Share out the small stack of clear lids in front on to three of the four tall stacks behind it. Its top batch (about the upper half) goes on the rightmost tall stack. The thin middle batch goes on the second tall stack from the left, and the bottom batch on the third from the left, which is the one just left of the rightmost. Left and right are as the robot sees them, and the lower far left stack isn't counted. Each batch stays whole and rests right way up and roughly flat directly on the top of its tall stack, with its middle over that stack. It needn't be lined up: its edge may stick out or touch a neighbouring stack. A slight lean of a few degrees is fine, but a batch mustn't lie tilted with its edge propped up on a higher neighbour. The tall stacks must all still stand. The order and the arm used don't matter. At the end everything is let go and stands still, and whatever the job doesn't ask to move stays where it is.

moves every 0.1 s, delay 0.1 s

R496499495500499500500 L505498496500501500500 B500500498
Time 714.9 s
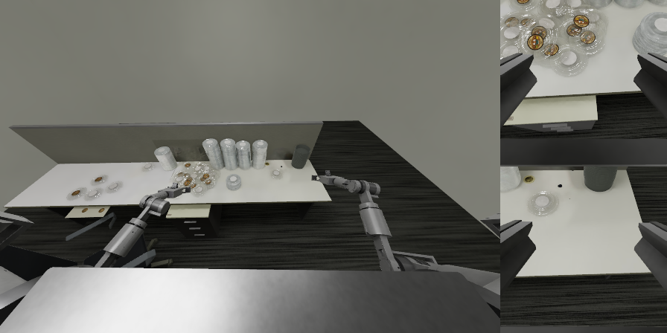C545 R620688408504567574600498497074e619641268 L383702396502569572600501496074e377643256 E500545

R486502487500496501500 L508497491501503499500
R476501475501493501500 L518495482502506499500
R468501465502491502500 L526493473503508499500
R462501457503489502500 L533491467503510498500
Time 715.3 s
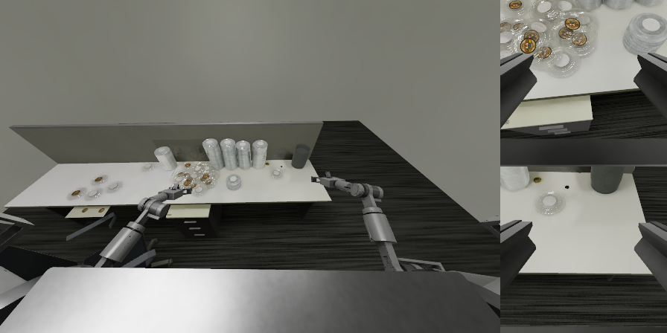C545 R615686403499565576600499503074e621642261 L390700392507567574599501490074e376643251 E500545

R458501451503487502500 L537490463503511498500e482492463
R457501449502487502500 L538490461504512498500e481490463
R457500449502487502500 L538490460504512499500
R457500449503487502500 L538489461503511498500
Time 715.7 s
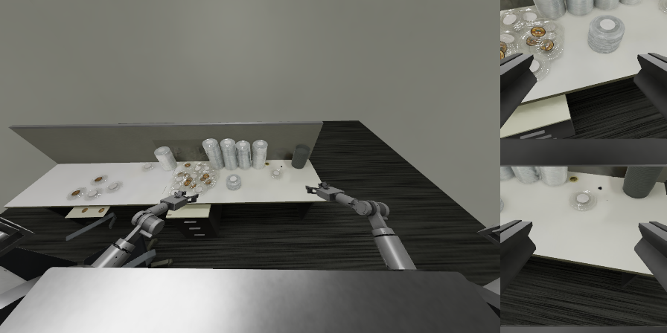C545 R598685384483561578598500521074e626641242 L407694377522562575596500472074e371640237 E500545

R457500449503488502500 L538489461503512498500e482487472
R457500449503488503500 L538489461504512498500
R458499449503487503500 L538489461504512498500
R459499449502487502500 L539489461503512498500
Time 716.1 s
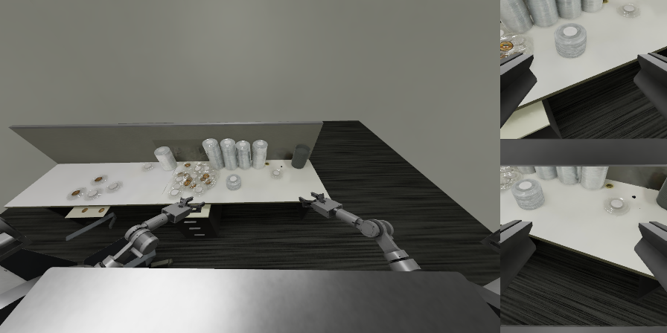C545 R581684364467555577592500539074e634636225 L424689361537556574590499456074e365635225 E500545

R458499449502487502500 L538489461503512498500
R463499455502489502500 L534490466503510498500
R468499460502490502500 L529491470503509498500
R476499471501493501500 L520494478502506499500
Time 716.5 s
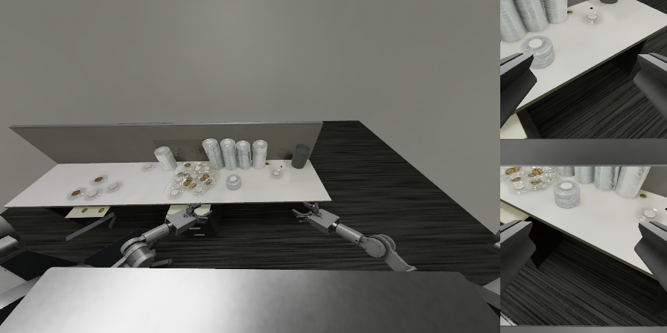C545 R565683346453551572584499555074e644630217 L440684346551551569581500441074e361631218 E500545

R485500481500496501500 L512497486500503499500
R491500489 L505498493e494497499
R494501494 L501500497
R496501496 L499500497
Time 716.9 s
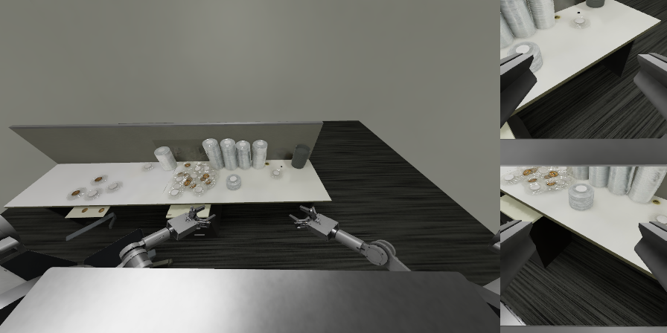C545 R560682340449550570581499559074e647628216 L445682342554550568578500437074e359629216 E500545

R496501496 L499500498
R496501496 L500501498
R496501496 L500500498
R498501497
R498500498
hold
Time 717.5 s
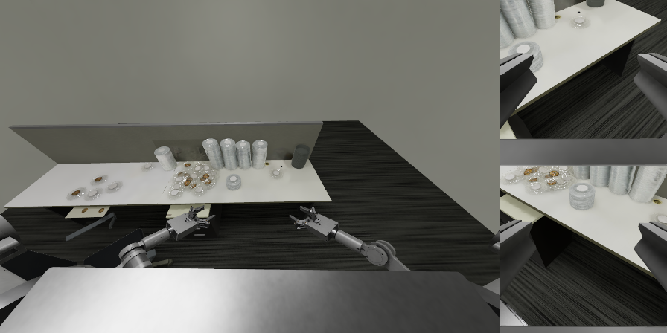C545 R560682340449550570580499560074e647628216 L444682341554550568578500437074e359629216 E500545

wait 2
B505501500
B510501500
B515501500
B518502500
B519502500
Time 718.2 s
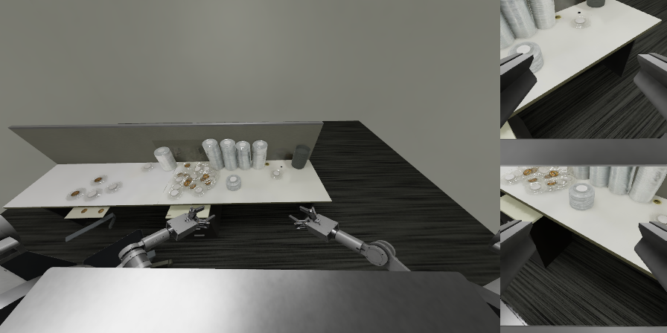C545 R560682340449550570580499560074e647628216 L444682341554550568578500437074e359629216 E500545

B519503500
B520503500
B520503501
B520503501
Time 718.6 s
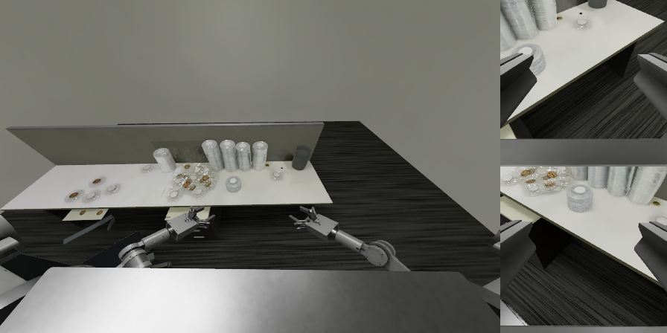C545 R560682340449550570580499560074e647628216 L444682341554550568578500437074e359629216 E500545

B520503501
B519503500
B519503500
B519503500
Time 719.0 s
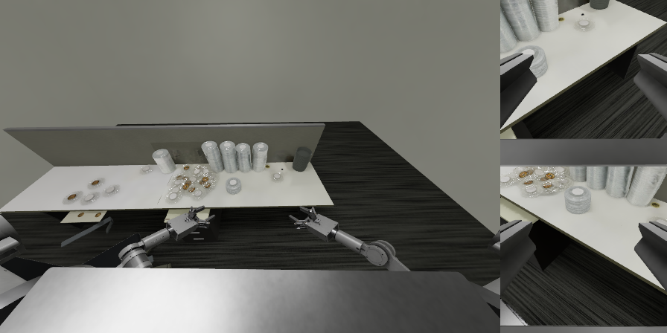C545 R560682340449550570580499560074e647628216 L444682341554550568578500437074e359629216 E500545

B520503500
B520503500
B520503501
B520503501
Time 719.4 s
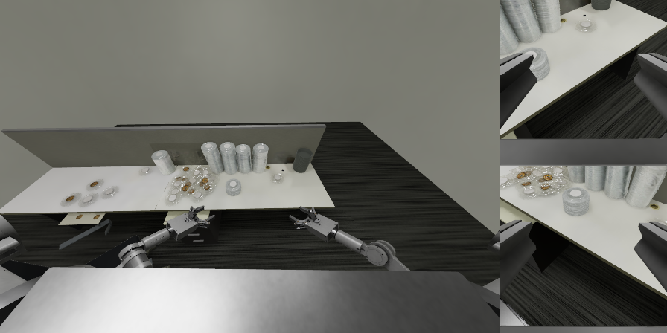C545 R560682340449550570580499560074e647628216 L444682341554550568578500437074e359629216 E500545

B520503501
B520503500
B519503500
B519503500
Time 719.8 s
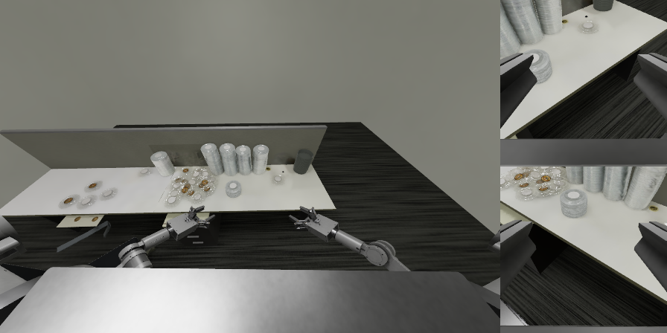C545 R560682340449550570580499560074e647628216 L444682341554550568578500437074e359629216 E500545

B519503500
B520503501
B520503501
B520503500
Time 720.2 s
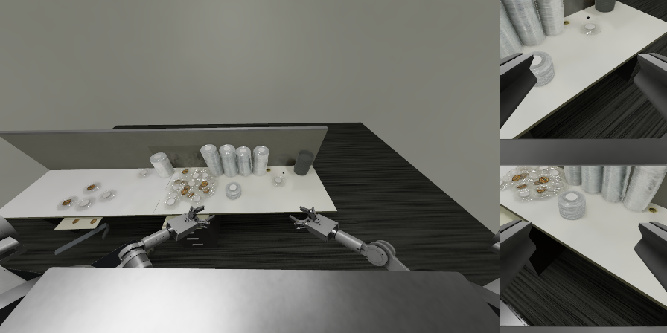C545 R560682340449550570580499560074e647628216 L444682341554550568578500437074e359629216 E500545

B520503500
B520503501
B519503501
B519503501
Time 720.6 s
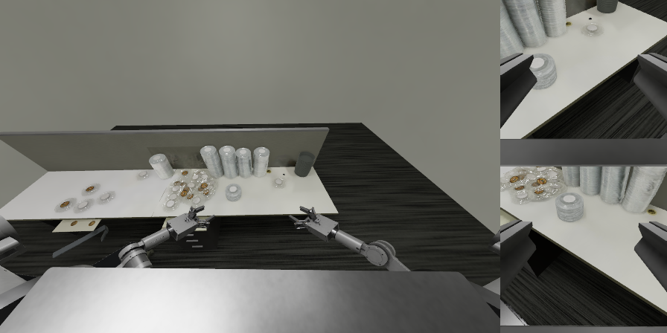C545 R560682340449550570580499560074e647628216 L444682341554550568578500437074e359629216 E500545

B519503501
B520503501
B520503500
B520503500
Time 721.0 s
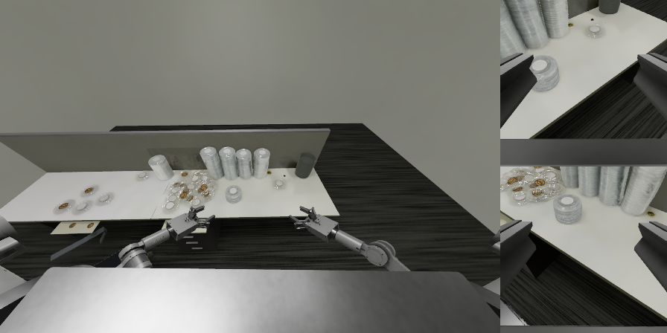C545 R560682340449550570580499560074e647628216 L444682341554550568578500437074e359629216 E500545

B520503501
B520503501
B519503501
B519503501
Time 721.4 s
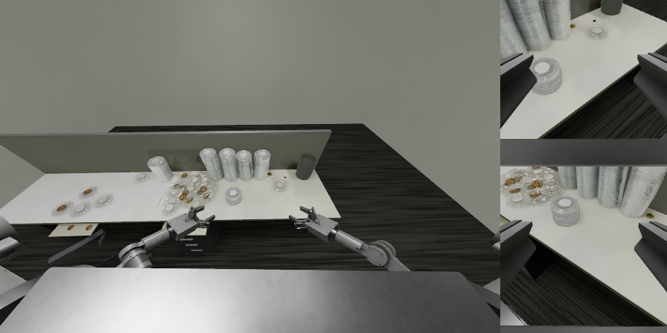C545 R560682340449550570580499560074e647628216 L444682341554550568578500437074e359629216 E500545

B519503500
B520503500
B520503501
B520503501
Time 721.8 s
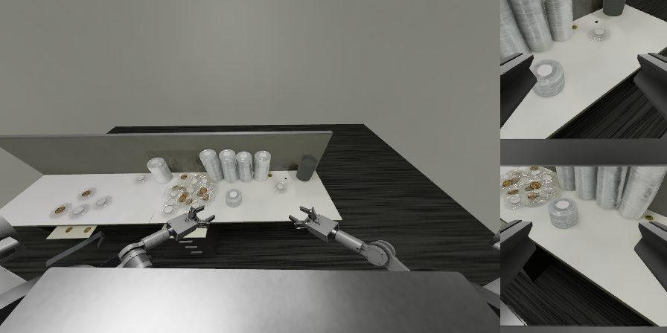C545 R560682340449550570580499560074e647628216 L444682341554550568578500437074e359629216 E500545

B520503501
B520503501
B520503500
B519503500
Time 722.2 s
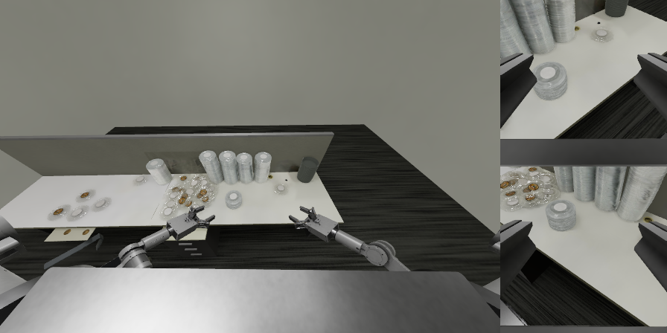C545 R560682340449550570580499560074e647628216 L444682341554550568578500437074e359629216 E500545

B519503501
B519503501
B520503501
B520503501
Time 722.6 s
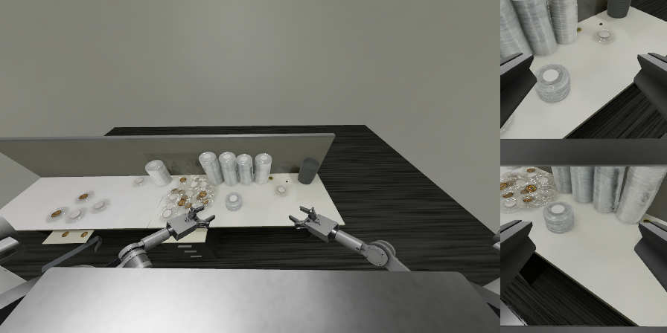C545 R560682340449550570580499560074e647628216 L444682341554550568578500437074e359629216 E500545

B520503500
B520503500
B520503500
B519503501
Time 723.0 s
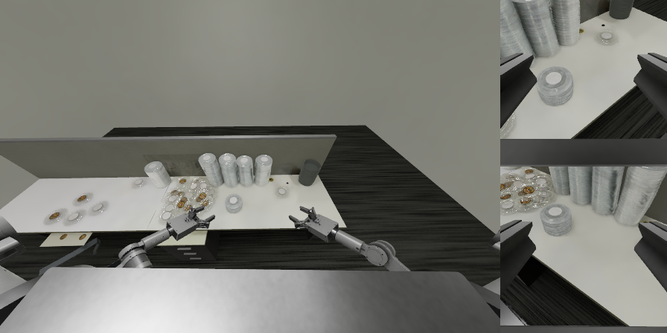C545 R560682340449550570580499560074e647628216 L444682341554550568578500437074e359629216 E500545

B519503501
B519503501
B520503501
B520503501
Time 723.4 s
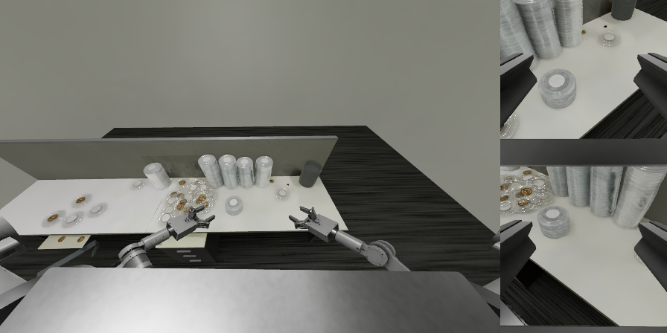C545 R560682340449550570580499560074e647628216 L444682341554550568578500437074e359629216 E500545

B520503500
B520503500
B520503501
B520503501
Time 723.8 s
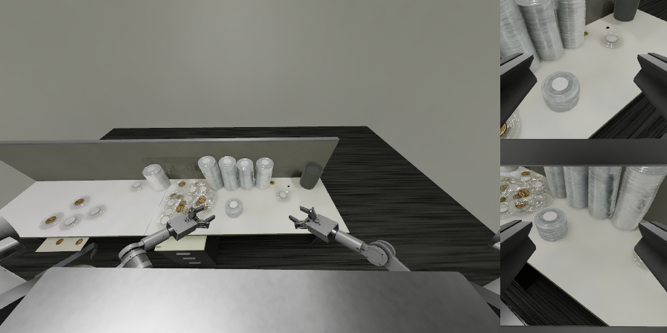C545 R560682340449550570580499560074e647628216 L444682341554550568578500437074e359629216 E500545

B519503500
B519503500
B519503501
B520503501
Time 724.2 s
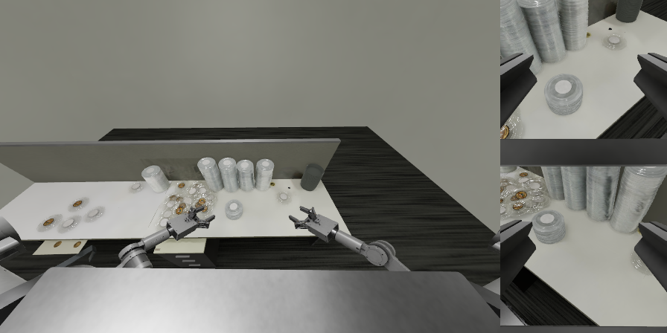C545 R560682340449550570580499560074e647628216 L444682341554550568578500437074e359629216 E500545

B520503501
B520503501
B520503501
B520503501
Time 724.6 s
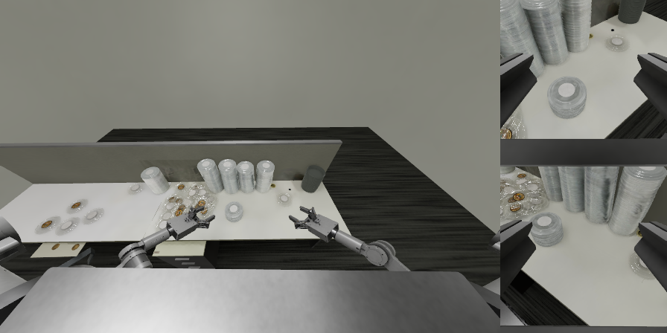C545 R560682340449550570580499560074e647628216 L444682341554550568578500437074e359629216 E500545

B519503500
B519503500
B519503501
B520503501
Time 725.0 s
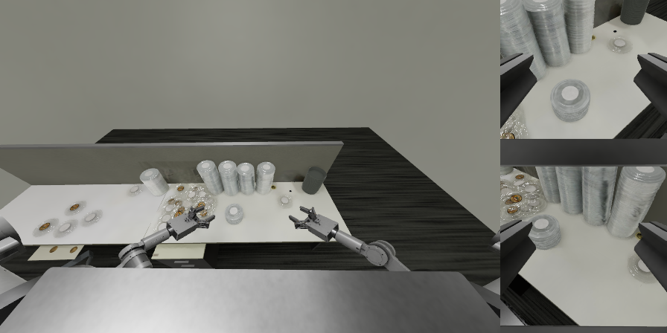C545 R560682340449550570580499560074e647628216 L444682341554550568578500437074e359629216 E500545

B520503500
B520503501
B520503501
B520503501
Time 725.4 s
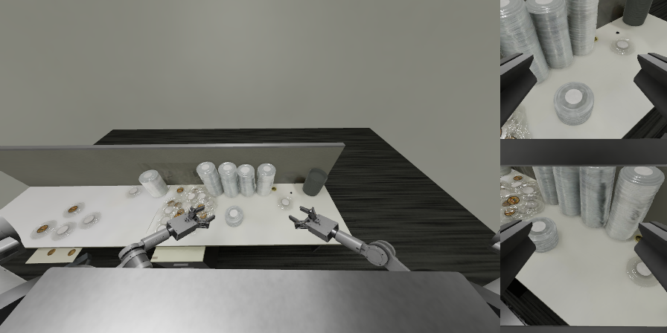C545 R560682340449550570580499560074e647628216 L444682341554550568578500437074e359629216 E500545

B520503500
B519503500
B519503501
B519503501
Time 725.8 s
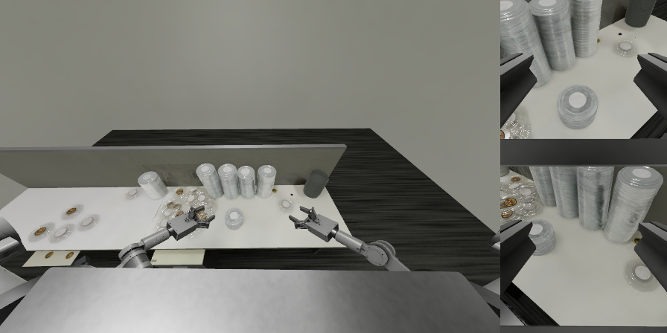C545 R560682340449550570580499560074e647628216 L444682341554550568578500437074e359629216 E500545

B520503501
B520503501
B520503500
B520503500
